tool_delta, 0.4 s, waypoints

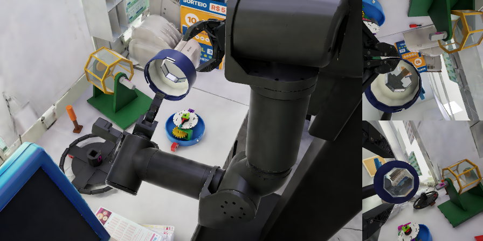R 21 596 743, -77 17 -61, 38 90 -22, 103. L -65 671 652, 27 1 96, 31 -95 -8, 5. Camera 847, 0 77 64, 100 0 0

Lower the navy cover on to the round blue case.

R503500553501500501500 L502504501498500500495
